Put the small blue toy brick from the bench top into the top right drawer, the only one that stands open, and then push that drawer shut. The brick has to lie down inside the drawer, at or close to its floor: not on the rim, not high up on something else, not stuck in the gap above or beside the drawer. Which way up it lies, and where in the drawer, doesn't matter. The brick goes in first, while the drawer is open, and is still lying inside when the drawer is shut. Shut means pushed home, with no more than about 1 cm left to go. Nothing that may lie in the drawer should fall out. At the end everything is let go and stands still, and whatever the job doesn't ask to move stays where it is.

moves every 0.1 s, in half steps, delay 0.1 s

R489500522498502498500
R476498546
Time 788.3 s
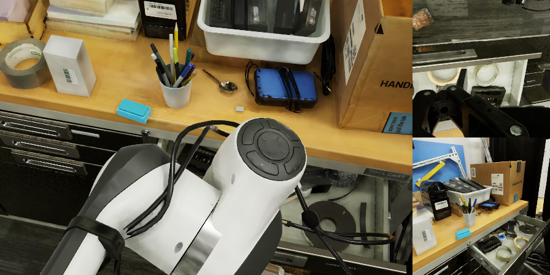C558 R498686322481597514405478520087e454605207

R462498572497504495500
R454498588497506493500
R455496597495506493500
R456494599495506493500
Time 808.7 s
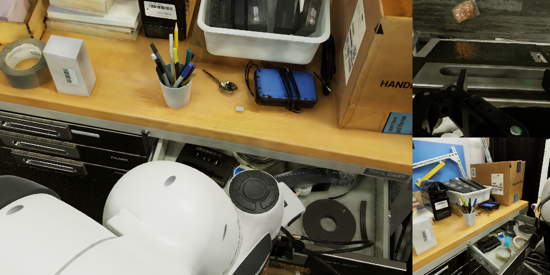C558 R522741334507599510402505517087e476589270

R509510543
R511508545
R509508543
R508506541
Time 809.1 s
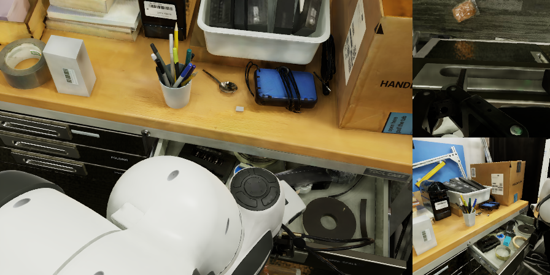C558 R522741335507599510402505517087e477589271

R509506535
R507506532
R506506530
R506506530
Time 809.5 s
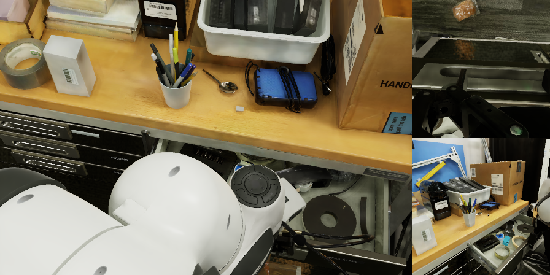C558 R523741336507599510402505517087e477589272

R506506528
R506506522
R503504513
R502504502
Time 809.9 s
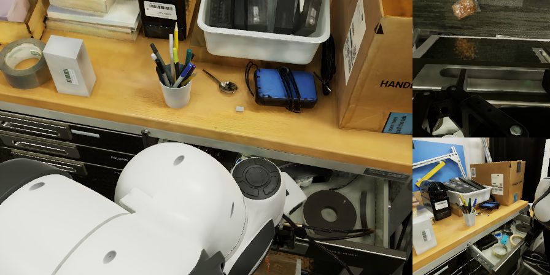C558 R523742340507599510402505518087e478590275

R499500496
R498498491
R498498491
R498498491
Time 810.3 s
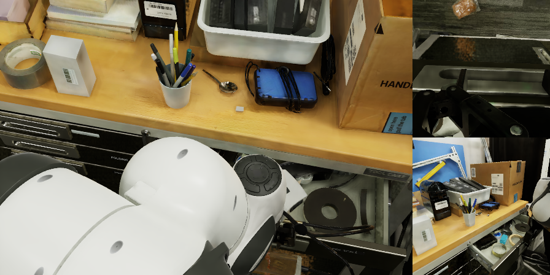C558 R524742341507599510402505518087e479590276

R498498491
R498498491
R498498491
R498498491
R498496491
R499496494
R501496496
R503496497
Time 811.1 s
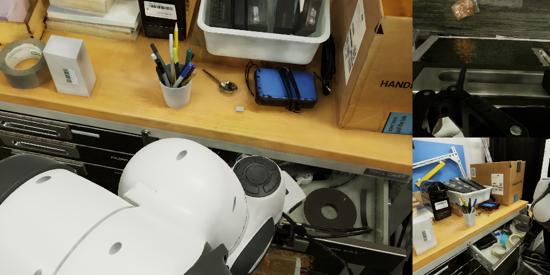C558 R523742340507599510402505518087e478590275

R502498498
hold
hold
hold
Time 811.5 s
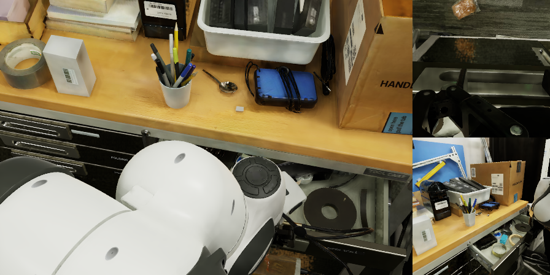C558 R523742340507599510402505518087e478590275

hold
R504500511
R506500522502500498500
R511500543507500497500
R515500565509500496500
R516504589511498494500
R522504615516496493500
R521504611514496493500
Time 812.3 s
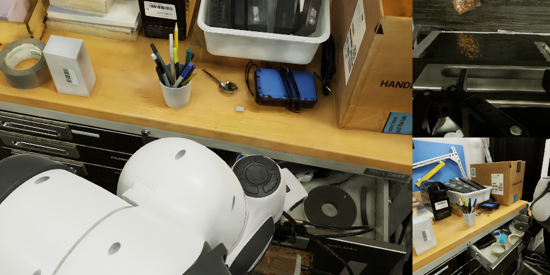C558 R525741345509599514402506520087e479591277

R523502622516494493500
R524504626516494491500
R522506609514496493500
R523506613514496493500
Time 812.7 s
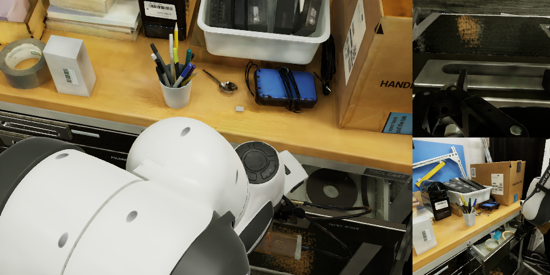C558 R527740357512597521402508519087e481593283

R523508620514496493500
R519508600511498494500
R519508600513498495500
R518508598513500495500
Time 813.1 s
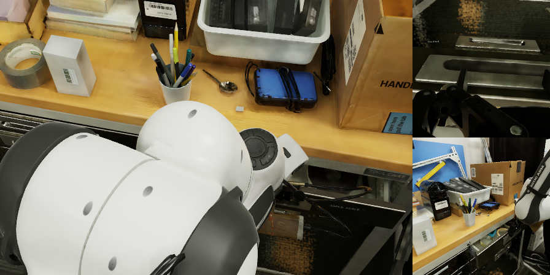C558 R529740367514596526402510518087e483595289

R517510592511500496500
R514510585509500498500
R513510581
R512510576
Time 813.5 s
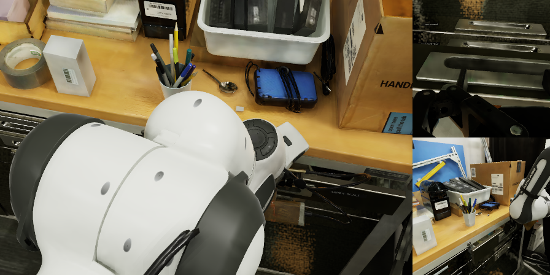C558 R531740375515594529402510518087e484597293

R511510574
R511510574
R509510561
R506510548
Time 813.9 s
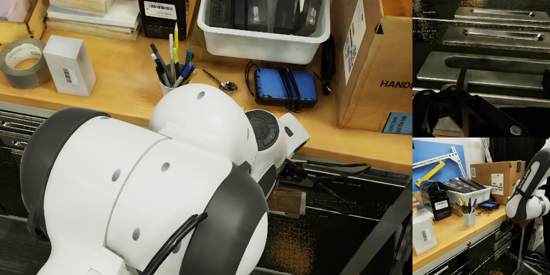C558 R532740381516594531402511518087e485599295

R500508520
R495506493
R491492467
R487480448
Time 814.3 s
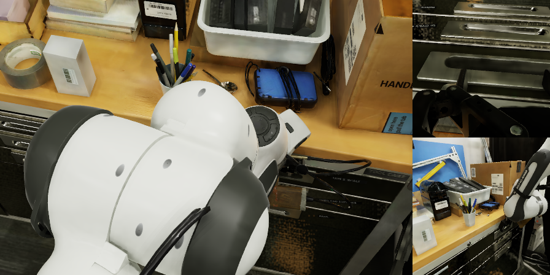C558 R532740381516594531402510519087e485599295

R483470437
R482466443
R479446444
R477430444
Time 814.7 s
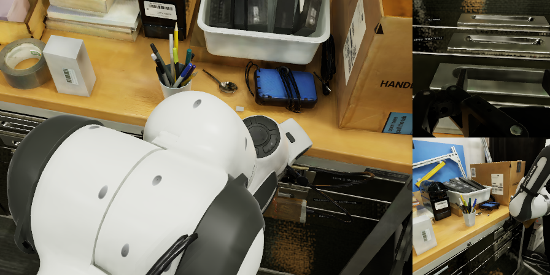C558 R532736373516594531403510521087e483595288

R481442457498494500500
R482460468496494501500
R486482481496494501500
R490498488494494501500
